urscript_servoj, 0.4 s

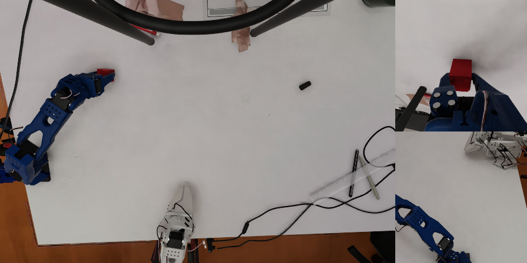R joints -51 50 -44 63 -53, 212 251 26, 22 28 -93, -97 12 -20, 31. Camera 448 295 758, 0 -26 -97, 100 -1 0
servoj([-0.8903, 0.8743, -0.7763, 1.1057, -0.9335])
rq_move(186)

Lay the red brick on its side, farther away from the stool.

servoj([-0.8582, 0.6616, -0.4577, 0.9374, -0.7443])
rq_move(255)
